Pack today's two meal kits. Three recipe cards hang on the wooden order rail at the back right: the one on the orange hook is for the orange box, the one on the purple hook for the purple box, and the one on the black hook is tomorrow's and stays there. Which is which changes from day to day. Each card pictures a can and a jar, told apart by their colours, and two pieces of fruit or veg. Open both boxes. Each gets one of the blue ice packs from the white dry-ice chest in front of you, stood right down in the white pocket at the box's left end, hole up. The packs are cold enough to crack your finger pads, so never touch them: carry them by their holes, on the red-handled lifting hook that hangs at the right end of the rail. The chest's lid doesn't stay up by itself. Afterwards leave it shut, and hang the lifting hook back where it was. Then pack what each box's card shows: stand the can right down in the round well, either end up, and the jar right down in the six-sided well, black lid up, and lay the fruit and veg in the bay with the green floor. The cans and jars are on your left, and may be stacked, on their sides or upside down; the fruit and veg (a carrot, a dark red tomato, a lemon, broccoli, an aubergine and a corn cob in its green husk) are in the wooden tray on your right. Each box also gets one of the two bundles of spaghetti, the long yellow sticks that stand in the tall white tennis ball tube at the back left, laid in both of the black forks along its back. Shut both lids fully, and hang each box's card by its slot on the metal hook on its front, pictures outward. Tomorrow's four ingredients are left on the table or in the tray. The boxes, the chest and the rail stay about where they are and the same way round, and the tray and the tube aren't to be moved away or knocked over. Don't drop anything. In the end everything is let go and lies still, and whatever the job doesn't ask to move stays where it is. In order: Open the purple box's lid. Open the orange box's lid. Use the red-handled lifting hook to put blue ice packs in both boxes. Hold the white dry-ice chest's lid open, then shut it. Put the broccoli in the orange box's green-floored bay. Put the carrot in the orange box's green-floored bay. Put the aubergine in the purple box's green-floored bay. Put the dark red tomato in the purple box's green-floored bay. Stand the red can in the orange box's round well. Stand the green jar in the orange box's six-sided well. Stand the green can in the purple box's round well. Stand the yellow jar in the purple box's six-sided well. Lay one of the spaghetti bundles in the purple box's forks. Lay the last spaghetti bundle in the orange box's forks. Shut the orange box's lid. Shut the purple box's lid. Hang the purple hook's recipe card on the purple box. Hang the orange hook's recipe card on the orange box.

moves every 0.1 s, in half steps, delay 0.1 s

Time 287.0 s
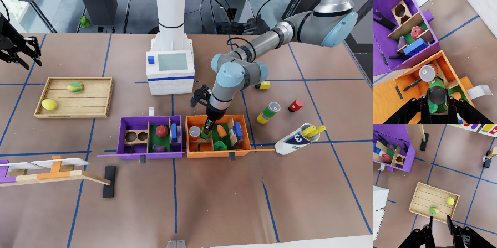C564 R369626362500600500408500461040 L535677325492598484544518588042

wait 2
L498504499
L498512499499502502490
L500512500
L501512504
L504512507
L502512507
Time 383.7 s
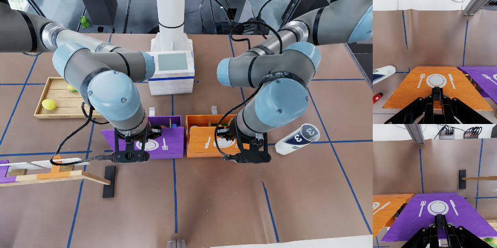C564 R474638298499599510400500493017 L547639303499599516400500496017

R496504538488502499490 L500504539488500499490
R496506540488502499490 L499506541488500499490
R496508540488502499490 L499508541485500500490
R495510544488500499490 L499510543485500500490
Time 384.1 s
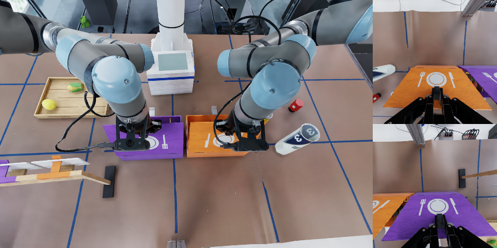C564 R474639303499600505400500494017 L547639307500599511400500496017

R496508538488500499490 L500510539485500500490
R496510540488500499490 L500512539485500500490
R496512540488500499490 L500514539486500498490
R495516542486500498490 L499516541486500498490
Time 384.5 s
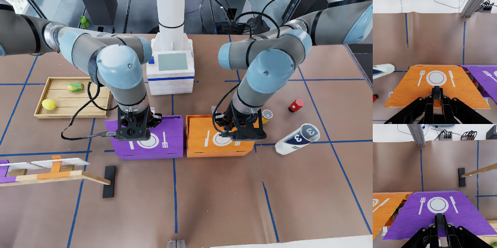C564 R473640308499600500400499494017 L547640312500600505400500496017

R497514536488500499490 L500516537488500499490
R497516536488500499490 L500518537486500498490
R494518538488500499490 L500520539485498500490
R494522540488500499490 L500522539485498500490
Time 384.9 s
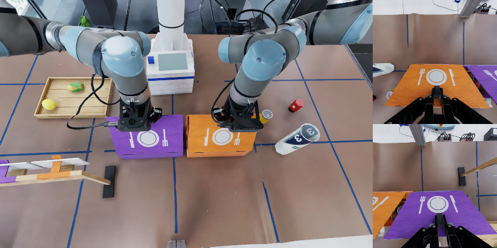C564 R473642312500600495400499493017 L547642317500600499400500496017

R495520536488500497490 L501520535487498501490
R495522536488500497490 L501522535486500498490
R495524536488502499490 L501524535486500498490
R495528536486502498490 L500526537484500498490
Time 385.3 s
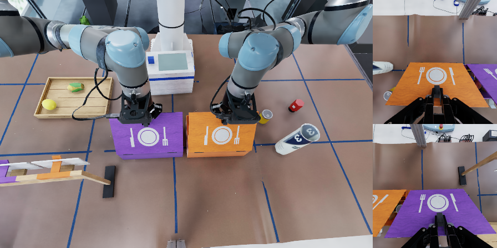C564 R473644317501599490400500493017 L546645321500600494400500495017

R496526532488502499490 L502524532486500498490
R496528532488500499490 L502526532486500498490
R494530531488500499490 L500528531485500500490
R493532533488500499490 L502530532485500500490
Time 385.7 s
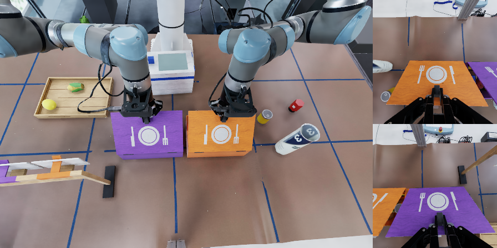C564 R473647320501599484400500494017 L546648325501599488400500496017

R494530530488500499490 L501528527487498501490
R494532530488500499490 L501530527486498498490
R493534527488502499490 L501532527486498498490
R493536527488502499490 L501534527484500498490
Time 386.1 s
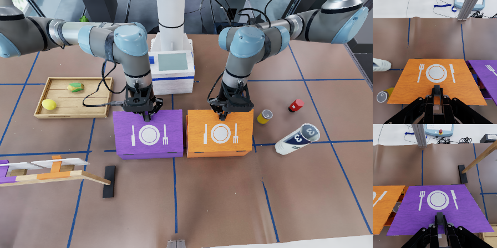C564 R473651324501598479400500493017 L546651329501598482400500496017

R494532523488502499490 L502530523486500498490
R494534523488500499490 L502532523485500500490
R494536523488500499490 L503534521485500500490
R494540523485500500490 L502538523485500500490
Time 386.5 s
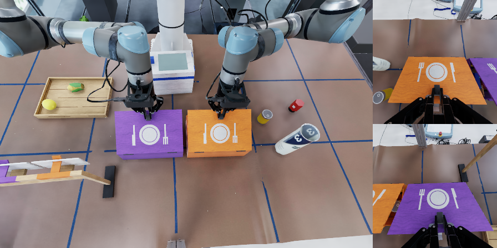C564 R472654327502597475400500493017 L546655332501597476400500496017

R493536519488500499490 L503534519488498499490
R493538517488502499490 L503536519486498498490
R493538517488502499490 L502536517486498498490
R493542517488502499490 L502540517484500500490
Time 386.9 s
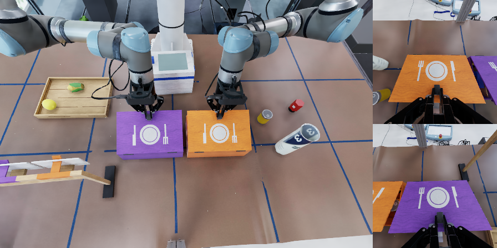C564 R472659330502595470400500493017 L546660334501596471400500496017

R494538515488500499490 L502536515485500500490
R494540513487500501490 L503536513485500500490
R493540511487500501490 L503538511485500500490
R493544511485500500490 L503540511486498498490
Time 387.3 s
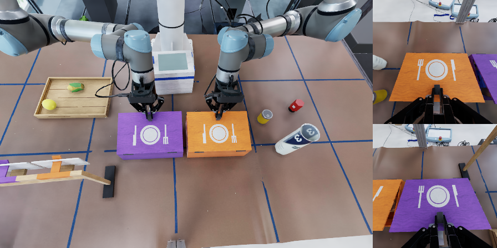C564 R472663332503594465400500493017 L545664336501594465400500496017

R494540509488502499490 L504538509488498499490
R494530507492502500523 L504528507490498499523
R493518504494502498523 L503518505494500498523
R493510502498502499523 L503508503496500499523
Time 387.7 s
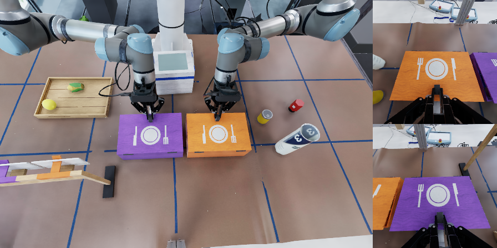C564 R472668333503592460400500493017 L545669337502592460400500496017

R494504500498500499523 L504504501498500499523
R493464513500500500522 L503462513500500500522
R494422523500500500507 L502420525500500500507
R494384523500500500488 L500380523500500500540
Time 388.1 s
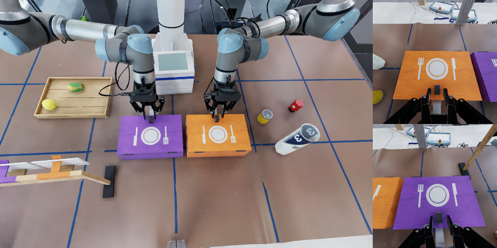C564 R472667334503591459400500494040 L546668338502591459400500496040

R495358519500500500488 L501356519500500500540
R497382510500500500488 L504380509500498500540
R497416505 L501414502500498500540
R498450501500500500493 L500448500499500502540
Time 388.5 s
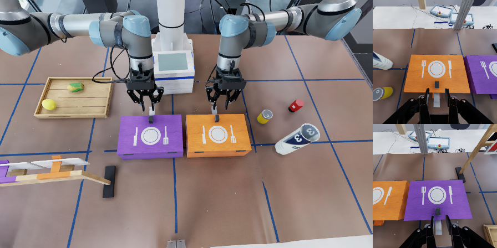C564 R472654336503591459400500493032 L546655341502591460400501496055

R498474499 L501470498499500502525
R498486499 L501482498498500501511
R498492499 L501488498498500499507
R498496499 L501492498
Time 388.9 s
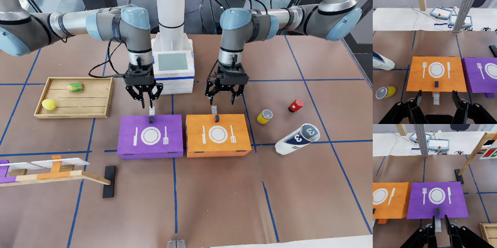C564 R472649336502591459400500493028 L546650341502591459400500496086

L501496498
hold
hold
hold
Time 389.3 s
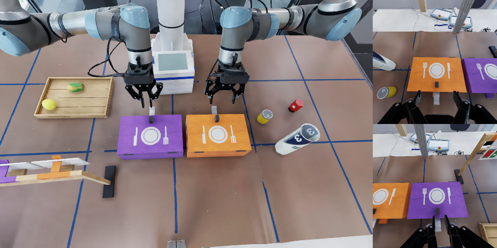C564 R471649336503591459400500493028 L546649341502591459400501495088

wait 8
L512500501502500501500
L543496501505504495500
L592490506511508490500
L650476511519514484500
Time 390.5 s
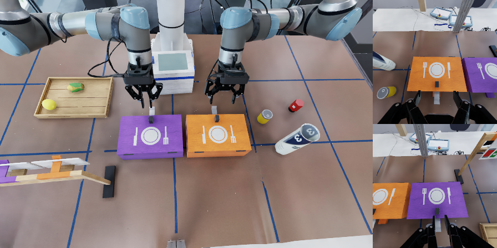C564 R471649336503591459400500493028 L547650341503592460400501496088

L703464523526518480500
L743450542533522478500
L699456538527518482500
L712444558531520485500
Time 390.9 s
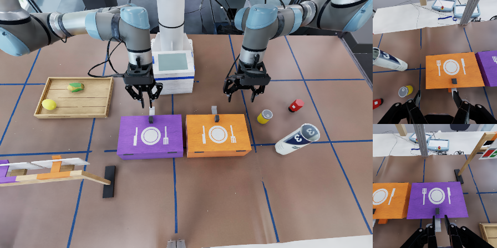C564 R471649336503591459400500493028 L568646343507595469400509504088

L717432578534522490500
L729418604536524495500
L679430589530518497500
L669424603531518502500
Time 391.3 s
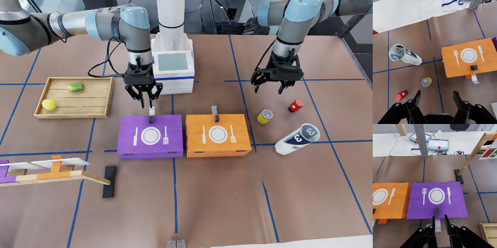C564 R471649336502591459400500493028 L594639352510598481402513514088

L652420613529518508500
L641414622528518512500
L624416624525516515500
L596424612519514515500
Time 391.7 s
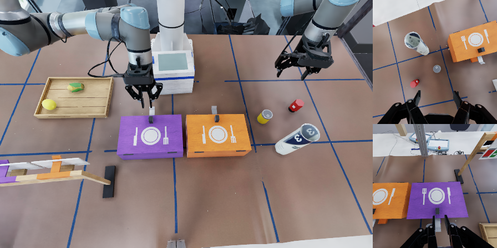C564 R471649336502591459400500493028 L613630365507600493403508524088

L568442586513510514500
L542460559508506510500
L524476533505502505500
L512486518
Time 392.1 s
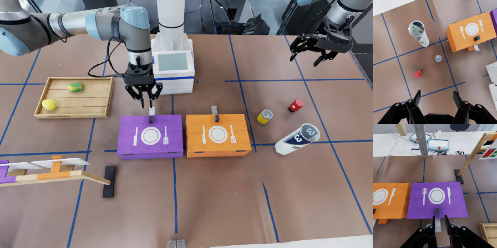C564 R471649336503591459400500493028 L623623376501600499404501529088

L506492508
L503496505
L503496503
L504498501
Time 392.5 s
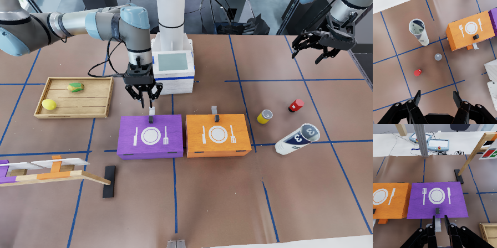C564 R471649336503591459400500493028 L624622377500600500404500529088

hold
hold
hold
R497500497
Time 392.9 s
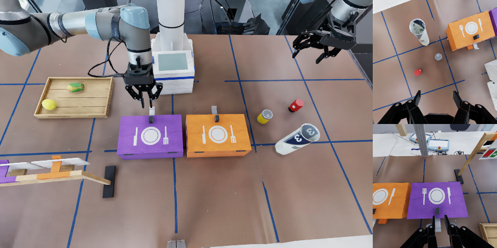C564 R471649336503591459400500493028 L624621377500600500404500528088

R490498491501498504500
R480496480502492507500
R467492469503488513500
R454490455504480518500
R441486443506476524500
R427482433507470527500
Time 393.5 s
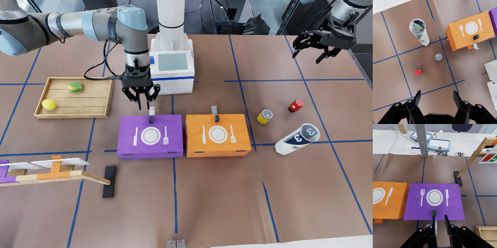C564 R468648333501592460401496488028 L624621377500600500404500528088

R415476424510464532500
R402472418512460532500
R392466414516456535500
R383460409518454534500
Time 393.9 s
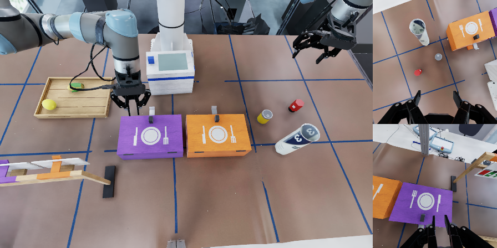C564 R459645325495593464405484474028 L624621377500600500404500528088

R375454409522452535500
R371448410524450533500
R368442411525450531500
R365438415526448528500
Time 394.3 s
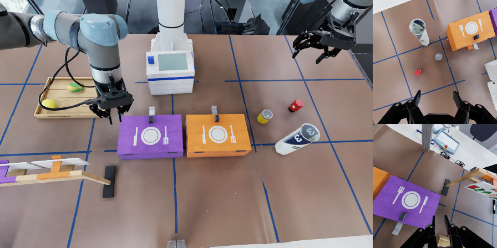C564 R444640314488595470415474454028 L624621377500600500404500528088

R364434419527448524500
R365430425528448520500
R367428432528450518500
R372426437527452513500
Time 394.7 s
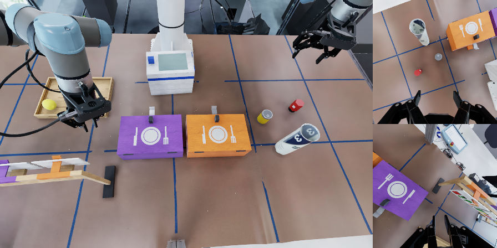C564 R428632304483596477430472434028 L624621377500600500404500528088

R377426443526454511500
R383426448525456507500
R392428455524458504500
R401432461520460501500
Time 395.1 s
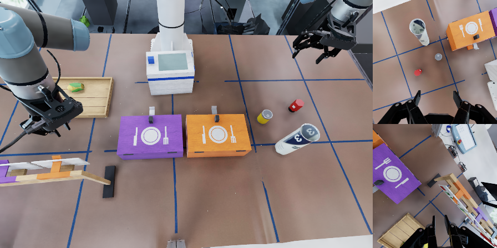C564 R414623297482597484446477419028 L624621377500600500404500528088

R411438468518464501500
R424444474515468498500
R435452479513474497500
R449462482509480498500
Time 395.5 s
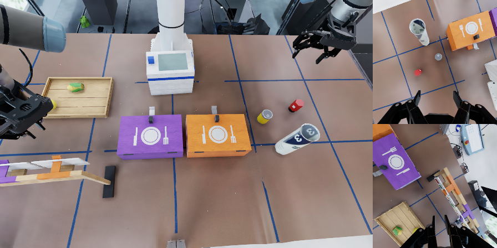C564 R403616293484598490460484410028 L624621377500600500404500528088

R462472488507486498500
R475482491504490499500
R486490496
R492494498
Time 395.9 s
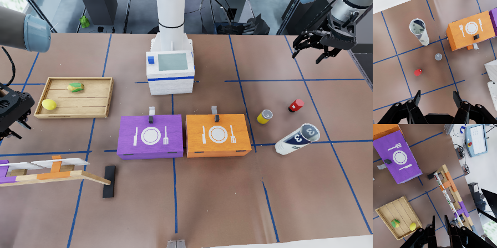C564 R398612291486599492466487407028 L624621377500600500404500528088

R496498499
hold
R491502494500498500500
R477512479504490499500
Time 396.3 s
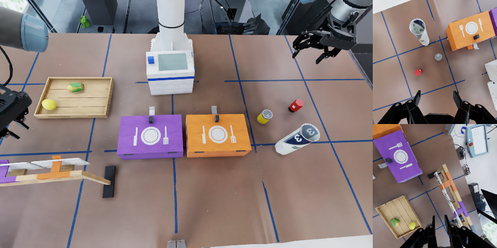C564 R397612291486599492468488406028 L624621377500600500404500528088

R453526459507480496500
R425542439512468493500
R397554421515456490500
R372562412516448486500
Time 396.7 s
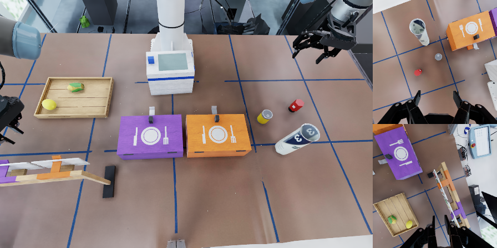C564 R393614287488599494475491404028 L624621377500600500404500528088

R358566413515444483500
R354564420513444483500
R364556435510450484500
R392544453506462487500
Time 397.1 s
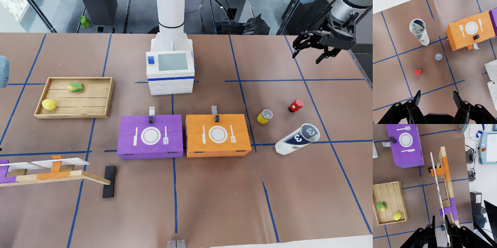C564 R377621276495600498496498400028 L624621377500600500404500528088

R427530470504476491500
R455520484502486494500
R475512493501494498500
R486508496
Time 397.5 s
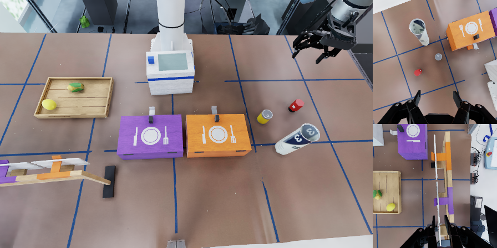C564 R367625271500600500509500400028 L624621377500600500404500528088

R492506500
R496504501
R498504501
hold
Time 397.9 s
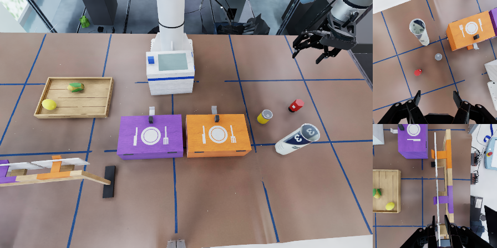C564 R366625271500600500510500401028 L624621377500600500404500528088

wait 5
R502504501
R499510502500498500500
R498522501500496500500
R495532503
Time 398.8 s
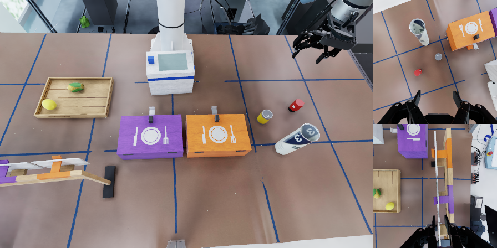C564 R366626271500600500510500400028 L624621377500600500404500528088

R496542501
R496548501
R496550501
R496540499
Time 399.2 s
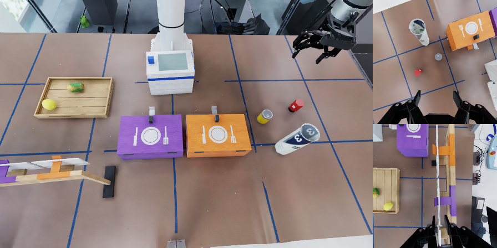C564 R366631272500600500511500401028 L624621377500600500404500528088

R494532498
R496520499
R496512499
R498506499
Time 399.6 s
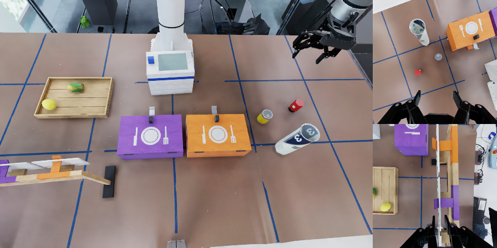C564 R365635271500600500512500401028 L624621377500600500404500528088

R500504500
R500502500500500500472
R500502500500500500472
R498500501500500500472
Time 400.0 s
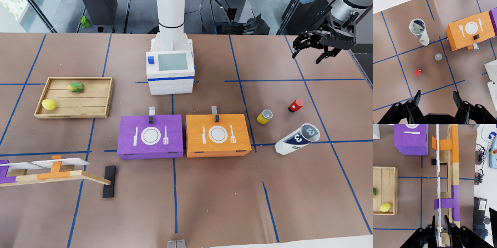C564 R365635271500600500511500401028 L624621377500600500404500528088

hold
R499498502500500500480
R499496502500500500494
R499496504506500500500
